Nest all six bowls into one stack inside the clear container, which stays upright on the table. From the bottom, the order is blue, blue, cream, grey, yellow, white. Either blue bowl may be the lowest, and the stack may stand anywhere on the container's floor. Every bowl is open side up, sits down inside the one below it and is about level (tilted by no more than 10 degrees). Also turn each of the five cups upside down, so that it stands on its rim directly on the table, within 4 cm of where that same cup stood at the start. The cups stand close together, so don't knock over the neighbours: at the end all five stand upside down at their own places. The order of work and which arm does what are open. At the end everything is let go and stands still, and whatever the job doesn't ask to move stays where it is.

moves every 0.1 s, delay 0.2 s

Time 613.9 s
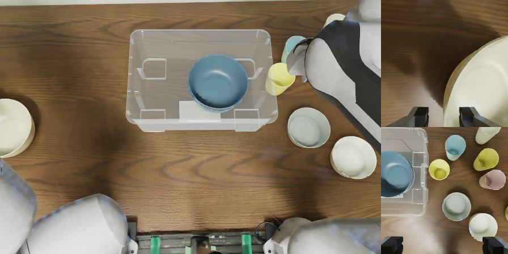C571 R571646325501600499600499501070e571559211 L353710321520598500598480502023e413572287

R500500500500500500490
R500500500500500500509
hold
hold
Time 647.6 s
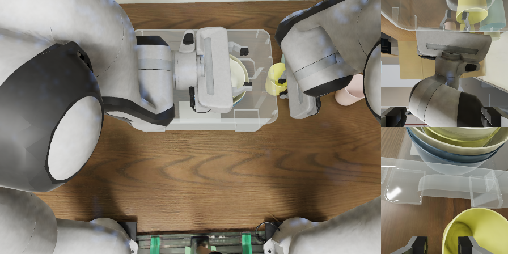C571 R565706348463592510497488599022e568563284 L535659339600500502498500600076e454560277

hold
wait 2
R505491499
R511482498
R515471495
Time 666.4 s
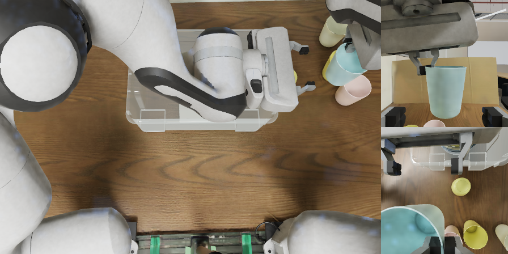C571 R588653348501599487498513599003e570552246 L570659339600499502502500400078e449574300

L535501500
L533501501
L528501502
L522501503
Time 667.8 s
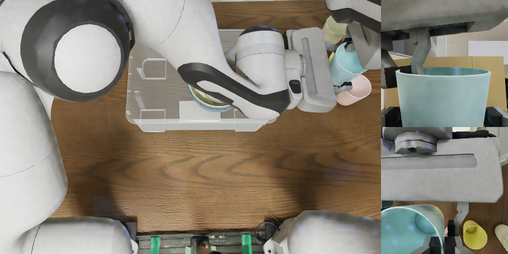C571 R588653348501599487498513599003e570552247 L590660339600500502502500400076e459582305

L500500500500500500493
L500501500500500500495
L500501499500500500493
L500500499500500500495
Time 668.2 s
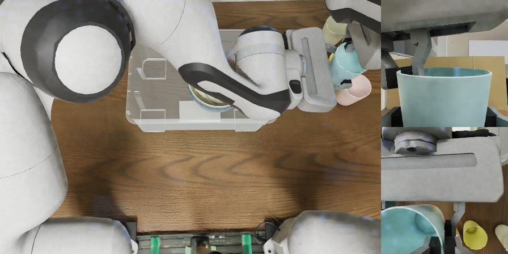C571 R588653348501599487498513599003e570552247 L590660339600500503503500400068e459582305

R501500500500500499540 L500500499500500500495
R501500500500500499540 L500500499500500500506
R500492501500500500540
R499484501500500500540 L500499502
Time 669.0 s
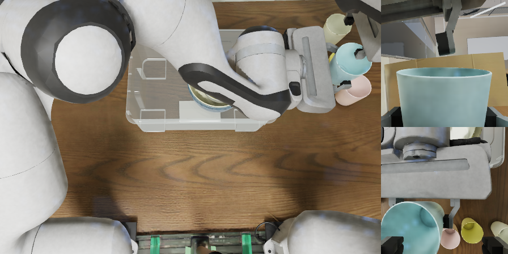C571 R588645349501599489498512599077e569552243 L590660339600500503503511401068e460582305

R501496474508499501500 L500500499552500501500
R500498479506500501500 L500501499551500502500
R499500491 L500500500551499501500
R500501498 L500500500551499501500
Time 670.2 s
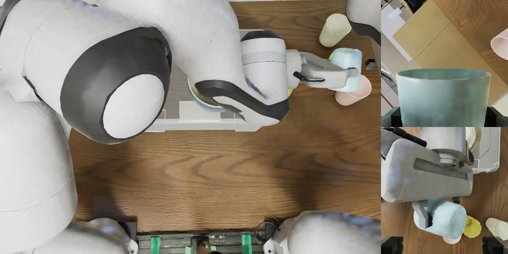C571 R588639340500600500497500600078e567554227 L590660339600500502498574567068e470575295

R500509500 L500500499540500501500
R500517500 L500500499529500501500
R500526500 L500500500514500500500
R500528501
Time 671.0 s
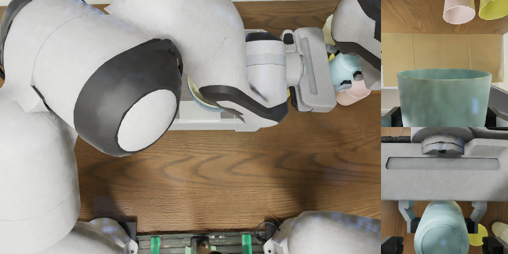C571 R588652340500600499497501600078e568553232 L590660339600500502498500600068e473574292

hold
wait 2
R500502499500500499495
R500504499500500499495
R499503499500500500493
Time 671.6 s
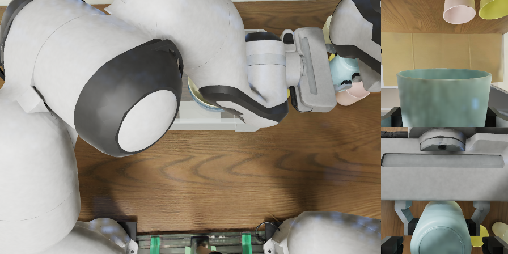C571 R588653340500600499497501600076e568553232 L590660339600500502498500600068e473574292

R500501500501500500493
R500500501500500500495
R500500500500500500493
R500501500500500500493
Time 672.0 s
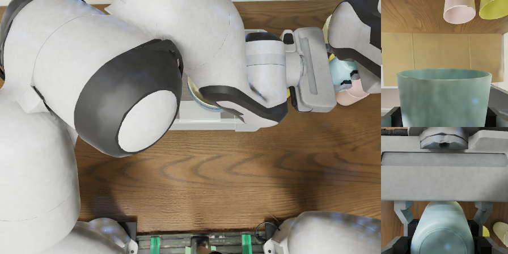C571 R588654339501600500497501600061e568553232 L590660339600500502498500600068e473574292

R500501501500500500493
R500501501500500500495
R500501501500500500495 L500500500500500500514
R500500500500500500506 L500499500500500500510
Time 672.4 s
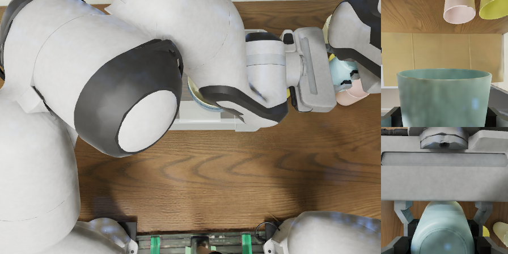C571 R588654339501600499497501600058e568553232 L590660339600500502498500600068e473574292

L490499500500500500508
L481500500
L462500499
L452500498
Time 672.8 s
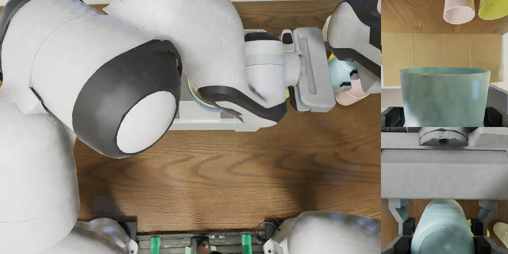C571 R588654339501600499497501600058e568553233 L589660339600500502498500600078e472574291

L439500497
L433500496
R499504507 L431500496
R498509514 L433499496
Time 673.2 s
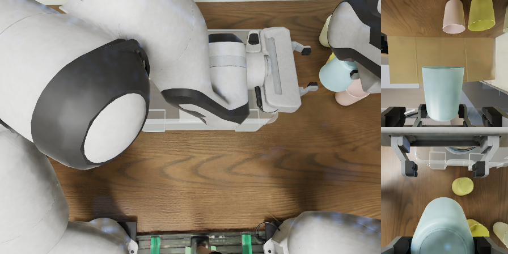C571 R588654339501600499497501600058e568553233 L567660339600500503497500600078e463566286

R495518528 L445499497
R494523536 L455499497
R492528547 L472500497
R492531552 L482500498
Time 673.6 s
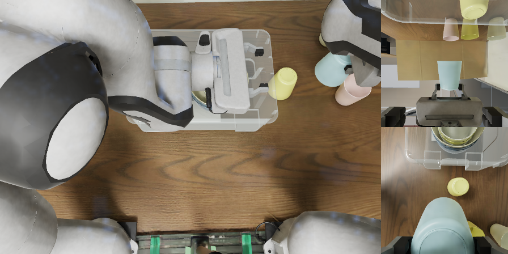C571 R587657344501600499497501600058e569552239 L544660338600500503497500600078e455561279

R492532553 L493501499
R492531551 L498500500
R494524542
R495520535
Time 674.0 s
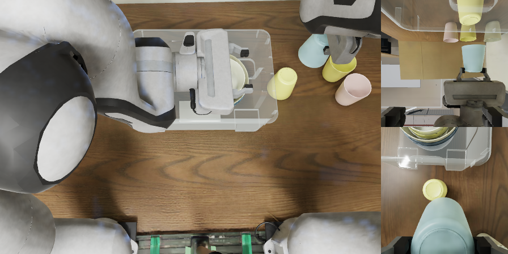C571 R584671367501600499497501600058e573556267 L535659338600500503497500600078e453560277

R497513522
R498509515
R500504506
R500501503
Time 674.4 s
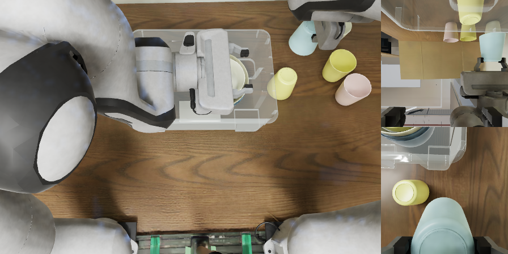C571 R582679379501600499497501600058e575562281 L535659338600500502498500600078e453560277

hold
hold
R500512500
R500522500
R500540501
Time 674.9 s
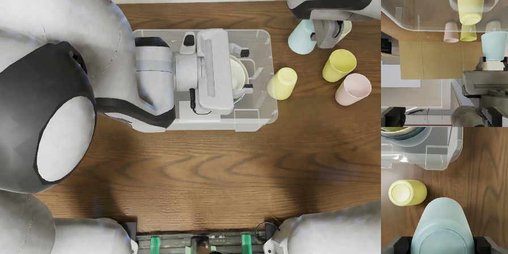C571 R582679380501600499497501600058e575563283 L535659338600500502498500600078e453560277

R500547501501500500500
R500544501
R501536501
R501523502
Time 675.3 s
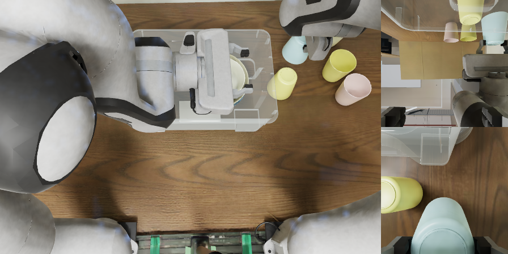C571 R581695380500600499497501600058e576568291 L535659338600500502498500600078e453560277

R501517502
R501508501
R501502500
R500499501
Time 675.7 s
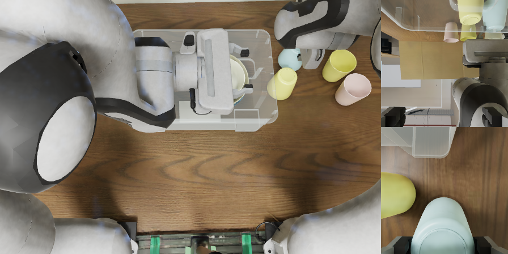C571 R581705380500600499497501600058e577573297 L535659338600500502498500600078e453560277

hold
hold
hold
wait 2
R500501500500500500514
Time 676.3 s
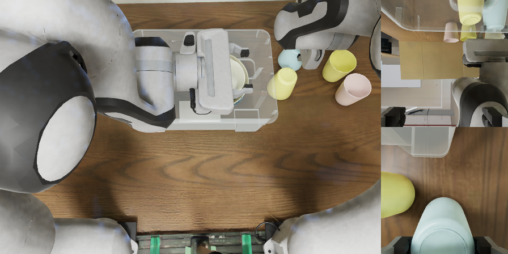C571 R581705380501600500497500600058e577573297 L535659338600500502498500600078e453560277

R501500500500500500512
R501491500500500500509
R500482500
R508479498499505500500
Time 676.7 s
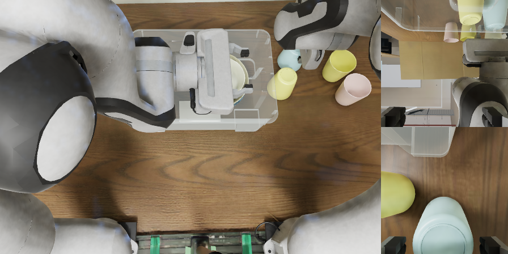C571 R581705380501600500497500600072e577573297 L535659338600500502498500600078e453560277

R516484496499509500500
R533492495497516501500
R542494495496522501500
R552493495495527502500
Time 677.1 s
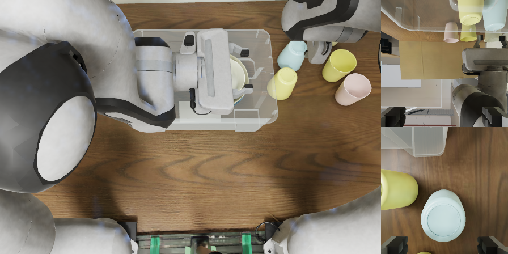C571 R587698380501600498508502600068e578570293 L535659338600500502498500600078e453560277

R554493495495530502500
R547496495496525503500
R539497497497520502500
R523499499498514502500
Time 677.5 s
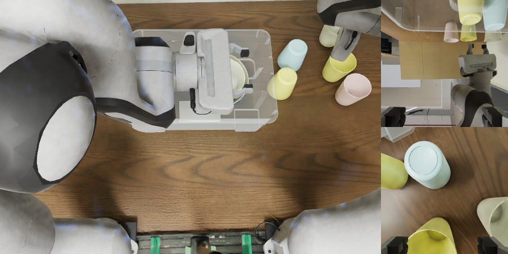C571 R606695377497600493543508590068e582570292 L535659338600500502498500600078e453560277

R515499499498509501500
R505500500499504501500
hold
hold
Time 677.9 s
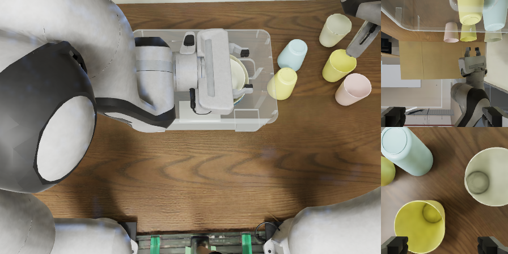C571 R618694376493599490562512578068e586572293 L535659338600500502498500600078e453560277

hold
hold
hold
R500500500501500500462
R500500500501500500462
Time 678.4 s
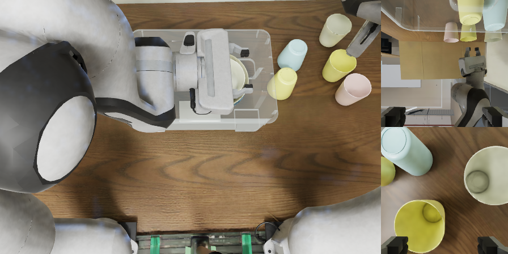C571 R618694376493599490562512578068e586572294 L535659338600500502498500600078e453560277

R500508499500500500476
R499516498
R499525499500500500511
R498527499
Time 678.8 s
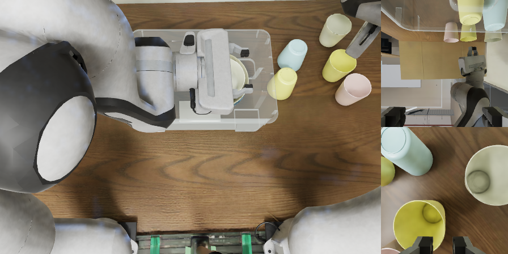C571 R618696376493599490562512578025e586573294 L535659338600500502498500600078e453560277

R499522499
R499516499
R500507500
hold
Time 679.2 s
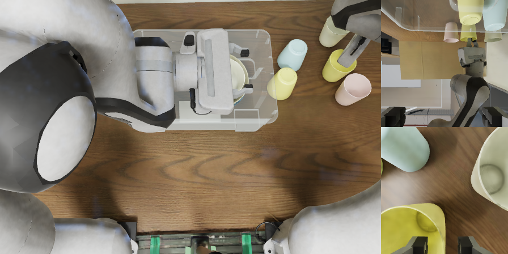C571 R617706375493599490562513578029e588577299 L535659338600500502498500600078e453560277

hold
hold
hold
hold
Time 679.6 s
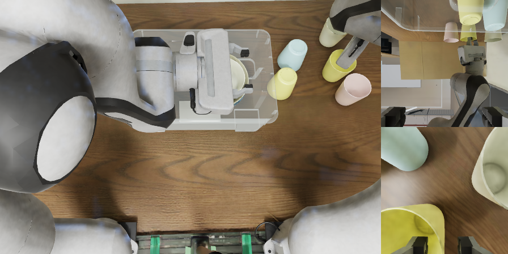C571 R617707375493599490562512578029e588577299 L535659338600500502498500600078e453560277

R500500500500500501471
R500500500500500501471
R500500500500500500486
hold
hold
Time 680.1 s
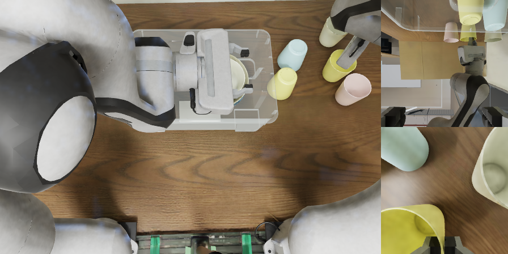C571 R617707375492599490562513578003e588577299 L535659338600500502498500600078e453560277

hold
R501491499 L508500500
R501481500 L517500501
R500462499 L532501502
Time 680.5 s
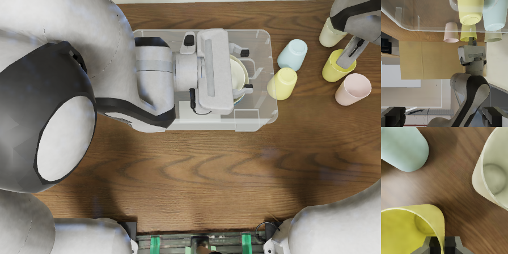C571 R617707375492599490562513578003e588577299 L535659338600500502498500600078e453560277

R500452498 L540501503
R499440497 L549501503
R499435498 L553501505
R498433497 L548501504
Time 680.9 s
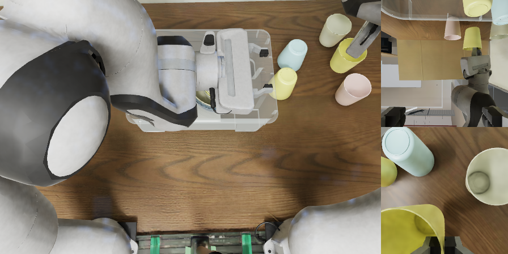C571 R618691375493599491562512578003e586570291 L548659338600500501499500600078e457562281

R497434495 L540501504
R486447481 L524500503
R475458470 L517500502
R463477455 L508501501
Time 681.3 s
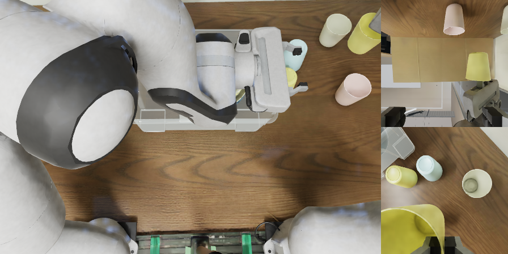C571 R616663374492599490562512578003e581561276 L567660339600500502498500600078e462566286

R458488450 L503501501
R462499453
R469501462
R481502476
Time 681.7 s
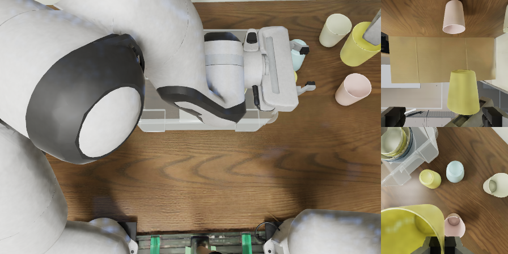C571 R602653356492599490562513578003e575554257 L570660340600500502498500600078e463567288

R486501484
R493500494
R497500498
hold
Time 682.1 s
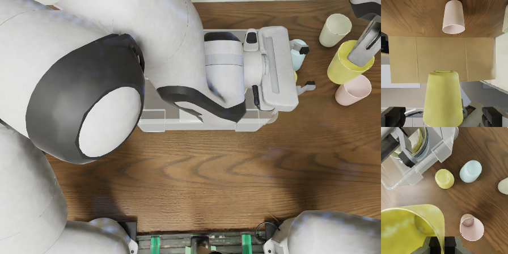C571 R594653346493599490562512578003e572552246 L570660340600500502498500600078e463567288

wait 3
L508499499
L517498499
L529498499
L533499500
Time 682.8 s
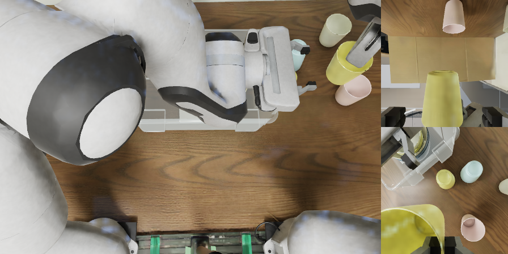C571 R593653346493599490562512578003e572552245 L571659339600500502498500600078e464568288

L531500501
L527500502
L522501502
L519501502
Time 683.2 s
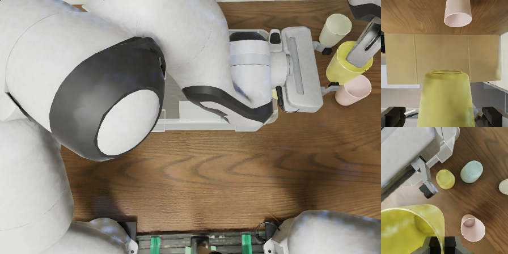C571 R593653346493599490562512578003e572552245 L584659339600500502498500600078e469571290

L510501502
L503500502
hold
hold
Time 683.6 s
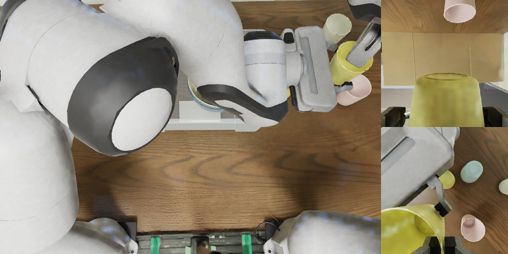C571 R593653346493599490562512578003e572552245 L590659339600500502498500600078e472574292

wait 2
L500500500500499500495
L500500500500499500495
L500500500500500500493
L500500500500500500493
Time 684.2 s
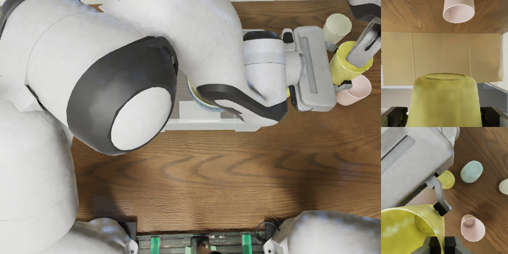C571 R593653346493599490562512578003e572552245 L590659339600500502498500600074e471574292

L500500500500500500495
L500500499500500500493
L500500499500500500495
R500500500500500500540 L500500500500500500495
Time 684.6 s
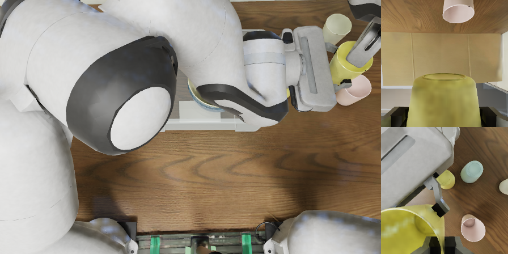C571 R593653346492599490562513578003e572552245 L589659339600500503497500600068e471574292

R500500500500500500540 L500500499500500500506
R501490500500500500540
R502480501500500500540
R501473499500496500530 L500499501489500499500
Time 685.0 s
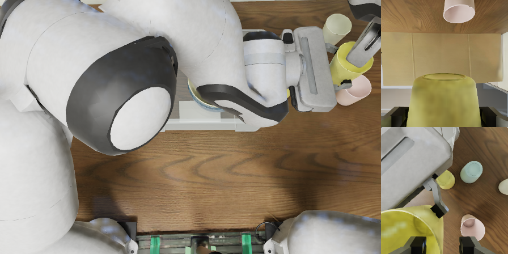C571 R594653347493599490562512578040e572552245 L590659339600500503497500600068e471574292

R499474497501492500517 L500500501478500499500
R496483494502484499500 L500500501463500499500
R494488491503479498500 L500501500452500499500
R491494486504474498500 L500500500449501498500
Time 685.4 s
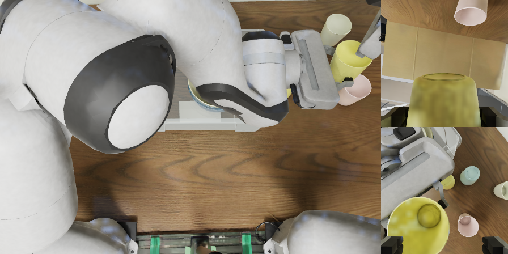C571 R594643347494599491554510583078e571552240 L589659339600500503497525597068e471574293

R490497484505471498500 L501500500449501498500
R491498486505474499500 L500501501449501498500
R493498489504478500500 L501500501449501499500
R496499493503485500500 L501499501449501499500
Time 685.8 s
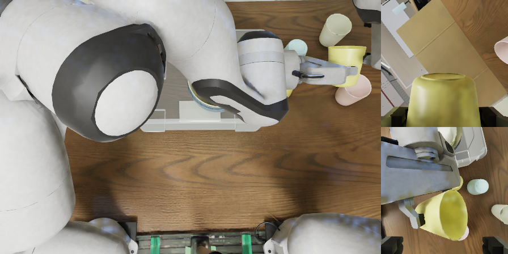C571 R591640343499600495523505597078e570553232 L589659339600499503498580560068e468575295

R497500494502491500500 L501499501449501499500
R498501497501496500500 L501499501449501498500
R499500498 L500500501449501498500
L500501501449501498500
